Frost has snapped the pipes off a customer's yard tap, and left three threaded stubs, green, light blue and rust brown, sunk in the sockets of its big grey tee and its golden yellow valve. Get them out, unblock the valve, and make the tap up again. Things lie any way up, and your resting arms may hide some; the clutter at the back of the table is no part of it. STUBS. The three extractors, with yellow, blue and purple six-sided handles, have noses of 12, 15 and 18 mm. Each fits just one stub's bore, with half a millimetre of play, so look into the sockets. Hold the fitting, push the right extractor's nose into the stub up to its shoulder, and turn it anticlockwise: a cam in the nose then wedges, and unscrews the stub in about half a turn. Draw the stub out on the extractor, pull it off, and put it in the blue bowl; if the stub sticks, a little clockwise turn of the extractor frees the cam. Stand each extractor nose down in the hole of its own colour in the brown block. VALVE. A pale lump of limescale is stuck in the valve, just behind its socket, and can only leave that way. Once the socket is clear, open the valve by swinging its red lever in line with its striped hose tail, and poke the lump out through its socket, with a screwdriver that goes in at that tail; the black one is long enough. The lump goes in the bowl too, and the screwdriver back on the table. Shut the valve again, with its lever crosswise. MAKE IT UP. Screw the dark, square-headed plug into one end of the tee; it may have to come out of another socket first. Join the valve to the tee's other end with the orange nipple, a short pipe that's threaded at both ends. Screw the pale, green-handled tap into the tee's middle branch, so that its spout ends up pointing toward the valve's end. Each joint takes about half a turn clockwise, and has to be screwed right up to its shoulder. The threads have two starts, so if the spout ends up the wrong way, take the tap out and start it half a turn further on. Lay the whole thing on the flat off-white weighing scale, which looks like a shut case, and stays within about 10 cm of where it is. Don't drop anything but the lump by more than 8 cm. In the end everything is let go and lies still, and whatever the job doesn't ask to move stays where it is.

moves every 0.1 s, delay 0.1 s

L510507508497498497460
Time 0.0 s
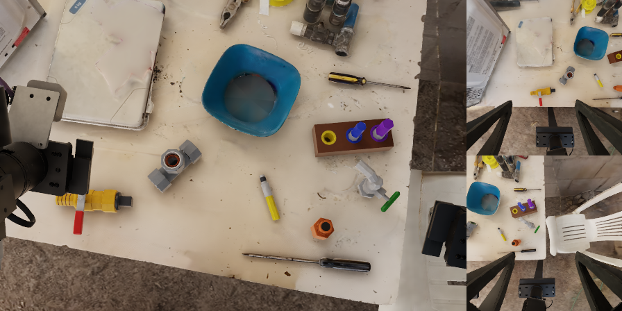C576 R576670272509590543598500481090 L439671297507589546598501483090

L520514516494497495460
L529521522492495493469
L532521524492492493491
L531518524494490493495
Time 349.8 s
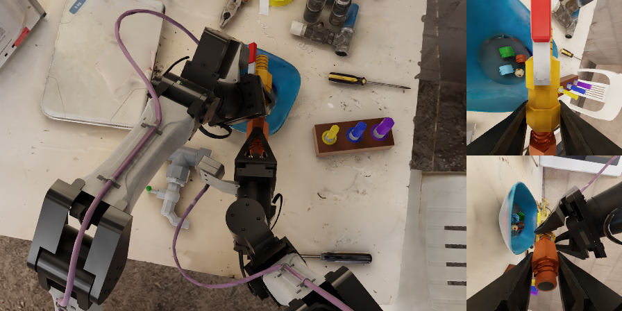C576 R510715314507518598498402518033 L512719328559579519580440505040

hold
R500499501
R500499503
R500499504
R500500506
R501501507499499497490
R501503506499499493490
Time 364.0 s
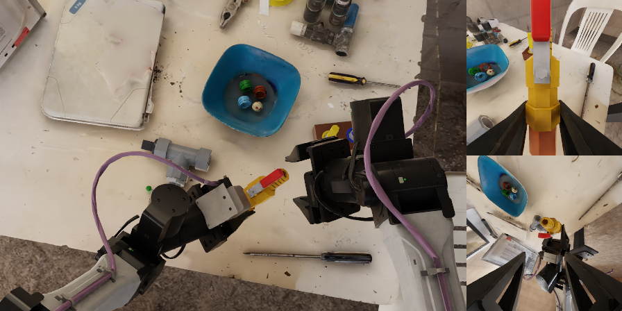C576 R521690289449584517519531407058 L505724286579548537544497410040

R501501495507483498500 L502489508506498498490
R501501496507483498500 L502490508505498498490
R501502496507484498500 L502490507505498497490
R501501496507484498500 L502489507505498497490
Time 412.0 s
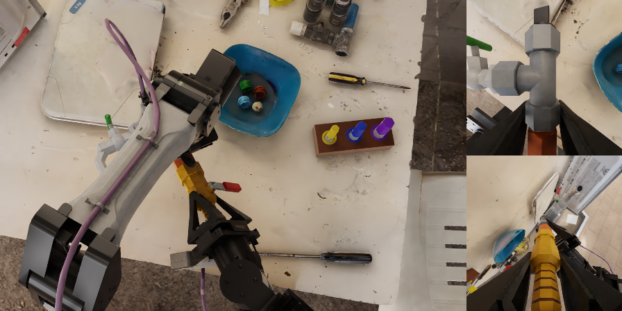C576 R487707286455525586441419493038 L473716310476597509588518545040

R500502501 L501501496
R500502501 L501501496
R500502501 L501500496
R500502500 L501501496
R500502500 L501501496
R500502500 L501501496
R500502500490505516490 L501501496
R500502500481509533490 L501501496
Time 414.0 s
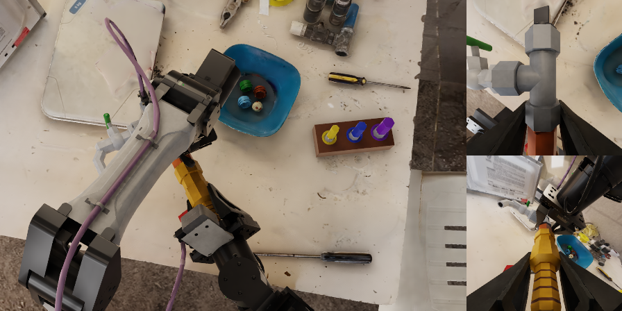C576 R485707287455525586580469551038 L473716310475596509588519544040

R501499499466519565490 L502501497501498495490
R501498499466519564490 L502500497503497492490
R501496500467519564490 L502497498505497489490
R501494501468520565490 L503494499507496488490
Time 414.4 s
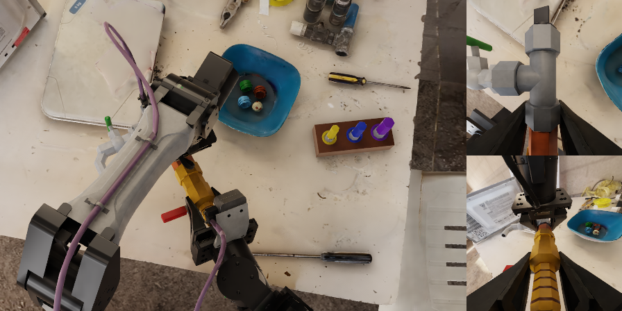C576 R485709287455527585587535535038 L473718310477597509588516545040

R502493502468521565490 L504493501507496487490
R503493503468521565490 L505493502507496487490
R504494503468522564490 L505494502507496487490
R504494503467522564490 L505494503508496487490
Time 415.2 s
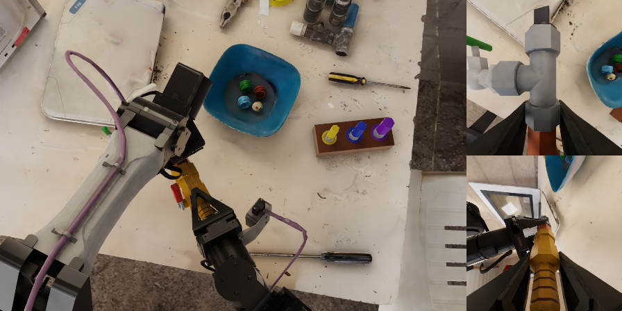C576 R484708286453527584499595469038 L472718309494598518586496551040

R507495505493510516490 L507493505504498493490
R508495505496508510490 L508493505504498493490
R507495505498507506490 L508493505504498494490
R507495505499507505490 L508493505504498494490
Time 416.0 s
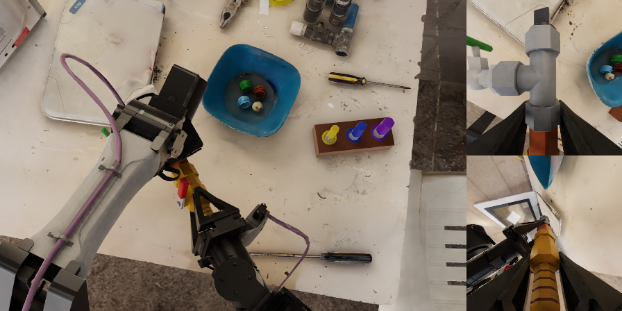C576 R484708286453527584481590460038 L472718308495598518586495550040

R508495505500506503490 L508493505504498493490
R507495505500506503490 L508493506504498493490
R507495505500506503490 L508493506504498494490
R507494505501506503526 L508493505504498494490
R508495505501506503526 L508493505504498493490
R508495505501506503523 L508493506504498494490
R509506499498504499500 L503491512507498497490
R508508498498503497500 L499491515508499500490
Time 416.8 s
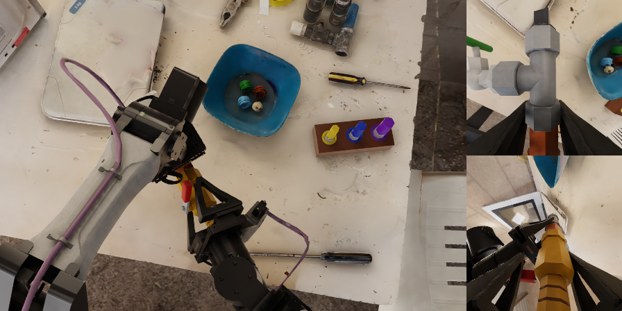C576 R484705288454523586474589463063 L474718306501599514585492552040

R506509497498501497500 L498493514508500500490
R505509496498501496500 L497494513507500501490
R504510496498500496500 L497496512506500501490
R506509490498499496500 L497497510504500502490
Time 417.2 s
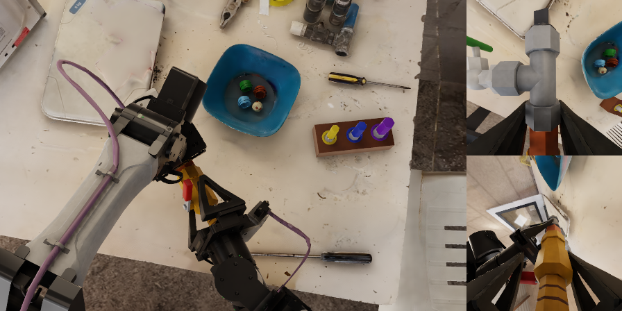C576 R485704289457522588472589464063 L475717307503598517585489552040

R508508484498498495500 L497499508503500502490
R511504474498498495500 L497499506503500502490
R514502468498498494500 L498499505
R516500461499497494500 L499499504
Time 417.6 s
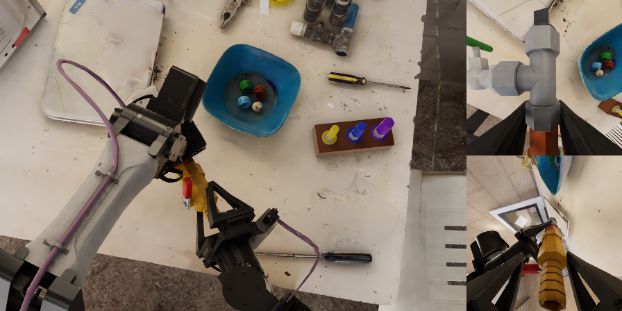C576 R489703285458522588473590465063 L475717308502598520585488552040

R518501459499498493500 L499500502
R513509471497498492500
R513512471495498488500
R514512468494498485500
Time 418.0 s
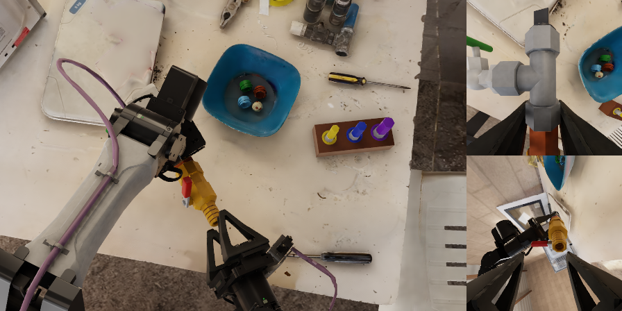C576 R493696274457517588471590468063 L474716309500598521585489551040

R512515469494497485500
R517515469493497481500
R522520469491498476500
R522515467492497476500
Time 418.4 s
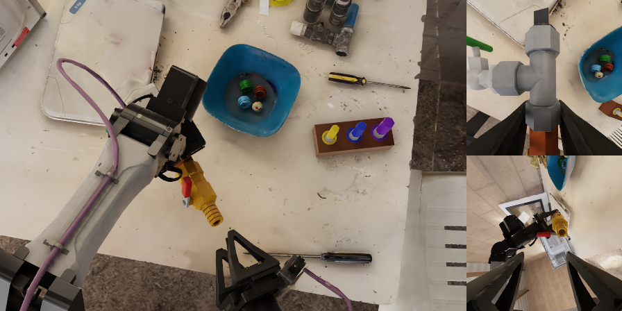C576 R497691265456520588476591467063 L474716309500598521585489551040

R527508469494497477500 L501500501499501499490
R533511472494497475500 L501500503
R537514473494497475500 L501500504499503499490
R534515478495497476500 L499500514499508499490
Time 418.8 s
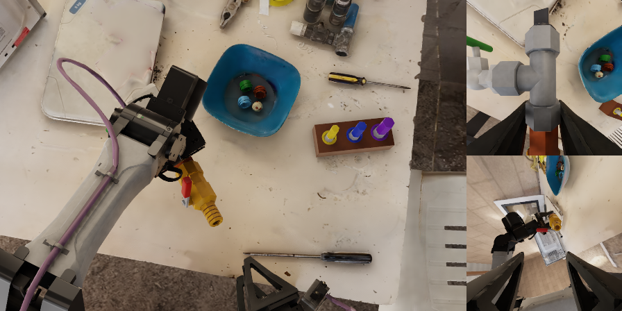C576 R504687256456526586487593465063 L474716309500598521585489551040

R529516482496498478500 L498499524499513499490
R520520489496499481500 L495499537500519499490
R512517493497499486500 L493500544500524499490
R507513496497499490500 L496501532500520499490
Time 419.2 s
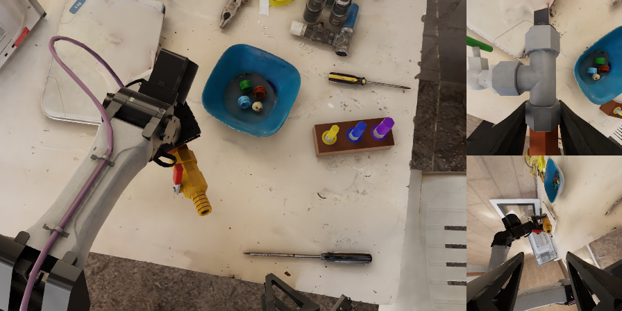C576 R512688251459533585499593463063 L472716316503598521590488541040

R503509497497498493500 L495503531500522499490
R501507497498498494500 L494504531500525498490
R500506497498498495500 L497503527500521498490
R499505496498498496500 L492503532502522498490
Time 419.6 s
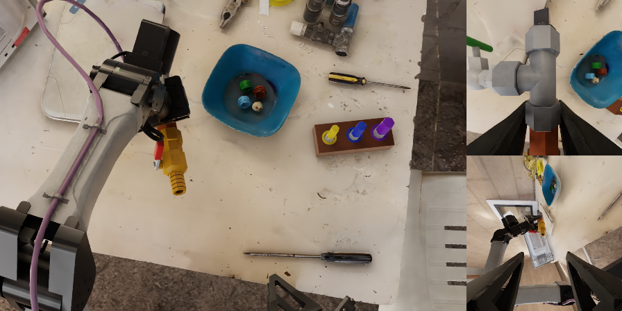C576 R513690251460536585503593463063 L469717327507598521597489523040

R499504497498498497500 L489502533503524498490
R498503498499498498500 L486503539504527498490
R498502499 L483504543506528498490
R498501499 L488503532505523498490
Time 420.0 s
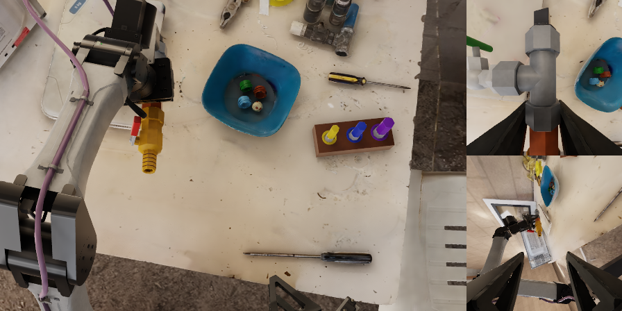C576 R513690250461538584506592462063 L463718337511597522599489503040

L488503529506523498490
L488503530506525497490
L484504535508528497490
L478505539510528497490
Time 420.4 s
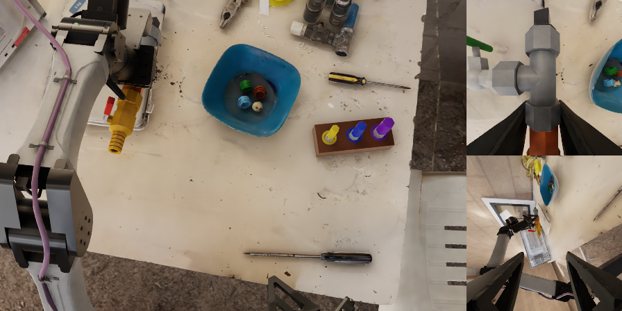C576 R513691250460538583506592461063 L456721347514596523597490479040

L482503530509523498490
L482503529510523498490
L483502529511525497490
L490500527510522496490
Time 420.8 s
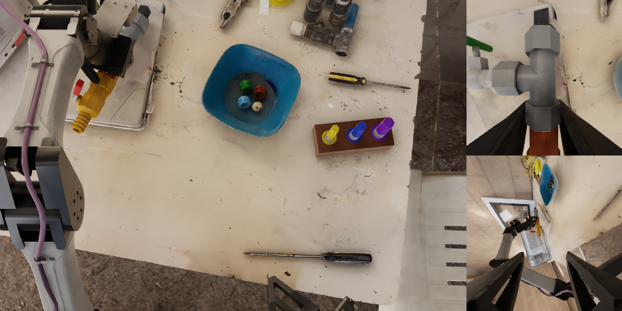C576 R513691250460538583507592461063 L446724354516596524592494462040

L489502526511521496490
L490503523510518497490
L494502520509516496490
L499504519509512495490
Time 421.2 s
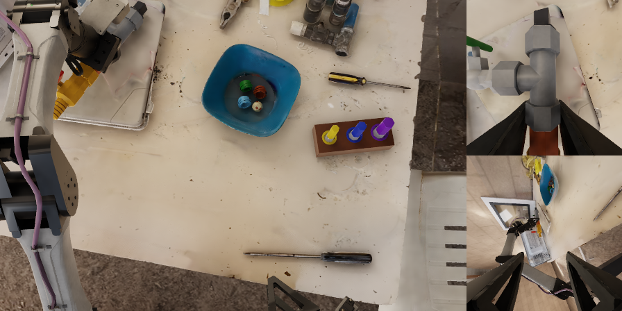C576 R513691250460538583507592461063 L440728359518595526585498447040

L504505516508510494490
L507505515508508494490
L508506515508506493490
L509508513507505493490
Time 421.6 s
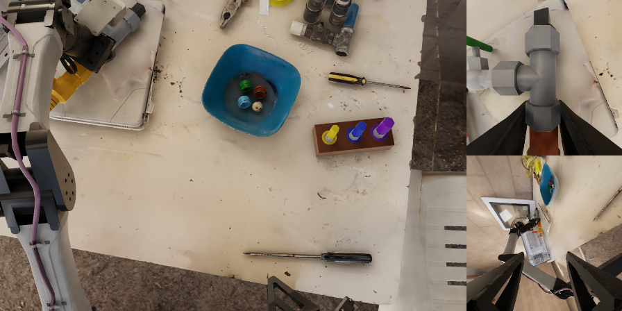C576 R513691250460538583507592461063 L438730360519594527581500441040

L508510511505503493490
L508512509504503494490
L508513507503503494490
L508514507503502494490
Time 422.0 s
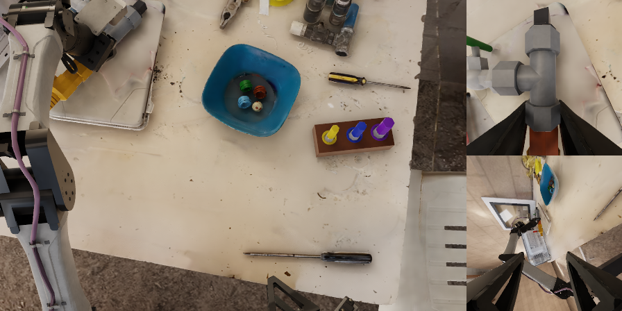C576 R513690250460538583507592461063 L438731362521593530580501440040

L508514505502502494490
L507514504501502494490
L507513503501502495490
L507513502500502495490
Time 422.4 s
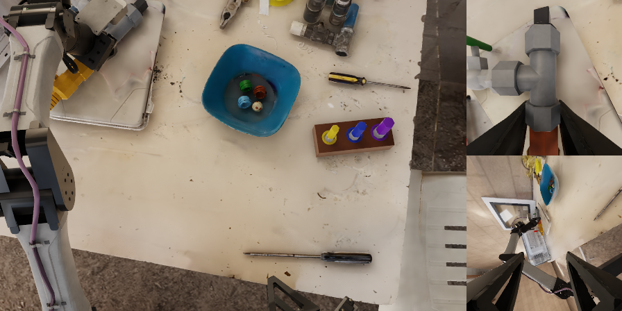C576 R513690250460538583507592461063 L438731363521593531580502440040

L507513502500502495490
L507512502500502495490
L506512501500502495490
L506511500500501496490
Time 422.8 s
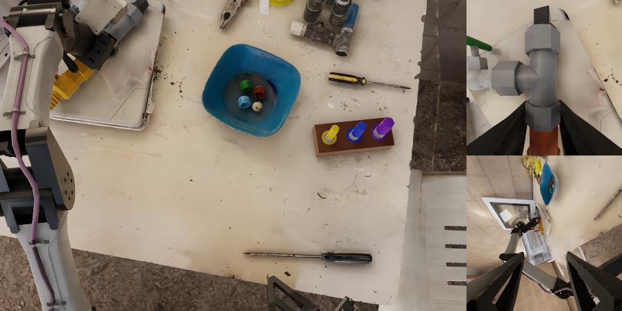C576 R513690250460538583507592461063 L438732364523592532580501439040

L504509498
L503507497
L502505497
L502505497
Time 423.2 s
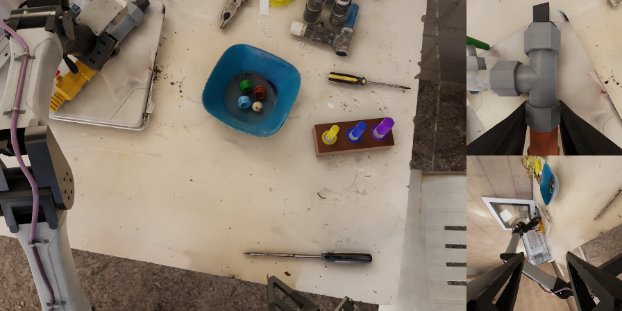C576 R513690250460538583507592461063 L439733364526591533579500439040

L501505497
L501505497
L501505497
L501505497
L501505497
L501505497
L501505497
L501504497
L501504497498500500522
L501504497498500500522
L501504497498500500520
L500503497
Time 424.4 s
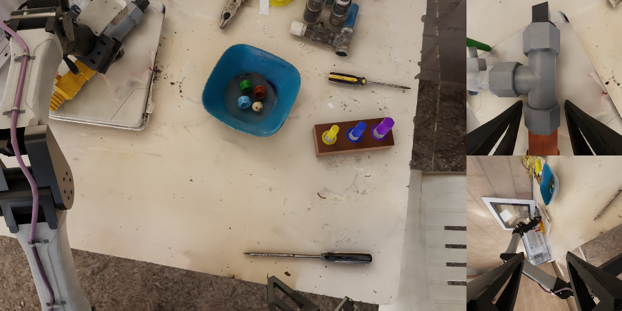C576 R513690250460538583507592461063 L439733364526591533579500439060

L500502497
L500502497
L500500497
L499497498
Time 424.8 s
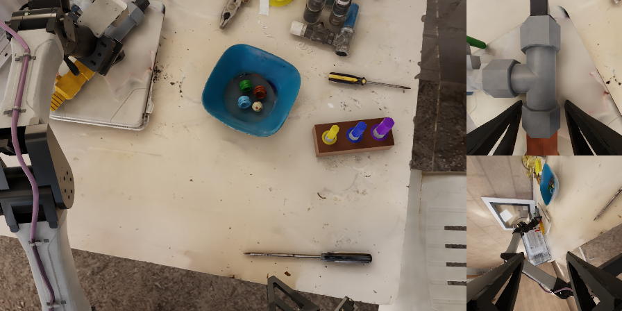C576 R513690250460538583507592461063 L439735364526591532579499439061

L497489496
L495482494
L492468492
L489454491
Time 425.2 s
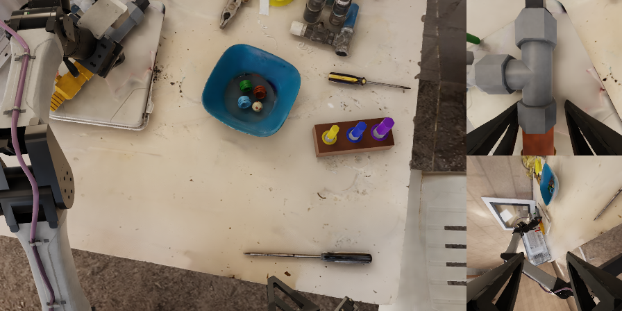C576 R513690250460538583507592461063 L439735362527592529579496439061

L490436493503500501500
L489421496505500501500
L491424497506500501500
L493437494504500501500
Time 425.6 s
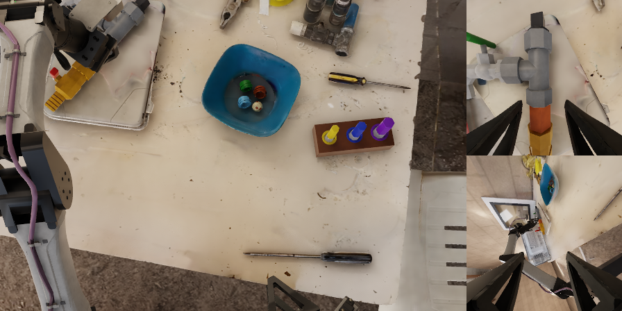C576 R513690250460538583507592461063 L438723362526592529579497438061

L495461490
L495476491
L495487492
L494488495
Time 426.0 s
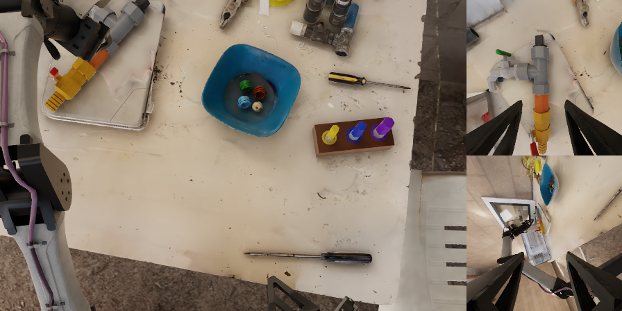C576 R513690250460538583507592461063 L438714361526592529578497438061

L494487498
L494487499503499500500
L496487500503499500500
L499489500
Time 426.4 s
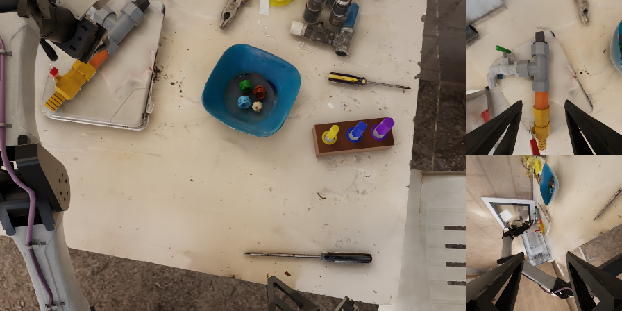C576 R513690250460538583507592461063 L436713360526592529579497439061

L501494500
hold
L501504500
L501504501
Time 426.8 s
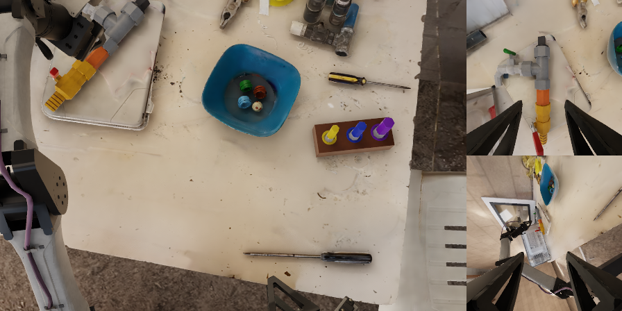C576 R513690250460538583507592461063 L436709360526591531579499439061

L501503501
L501502502
L501502502
L501502502
L501502502
L501502501
L501502501
hold
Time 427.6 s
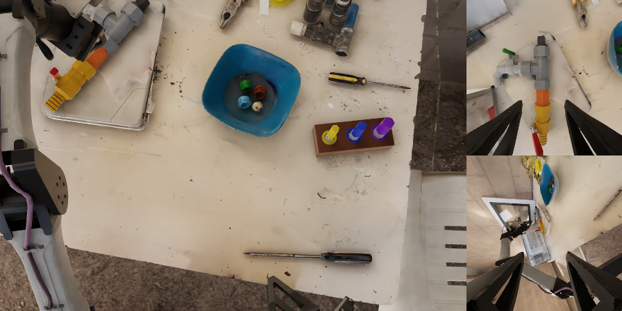C576 R513690250460538583507592461063 L436710360526591531579499439061

hold
L500502500
L500502500
L500502500
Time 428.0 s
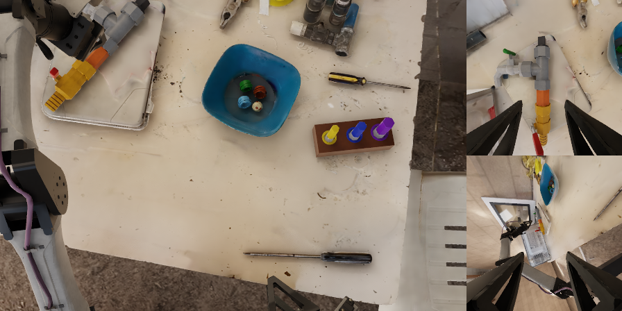C576 R513690250460538583507592461063 L436710360526591532579499439061

hold
hold
hold
hold
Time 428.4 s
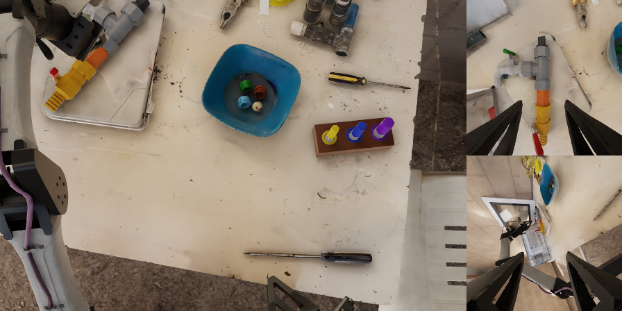C576 R513690250460538583507592461063 L436710360526591532579499439061

hold
hold
hold
hold
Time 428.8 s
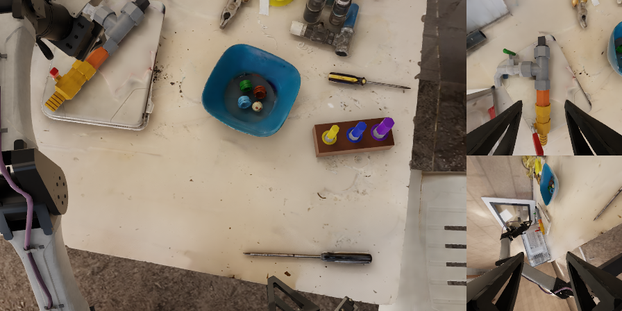C576 R513690250460538583507592461063 L436710360526591532579499439061

done
